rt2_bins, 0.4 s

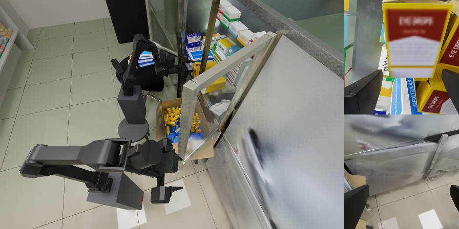R 351 -302 291, 77 0 -64, 2 -100 1, 86. L 445 479 102, 93 36 -7, 2 -25 -97, 62. Camera 333 -430 824, -2 56 -83, 100 4 0

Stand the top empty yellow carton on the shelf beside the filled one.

0 128 128 128 128 128 128 0 138 130 128 128 128 128 72
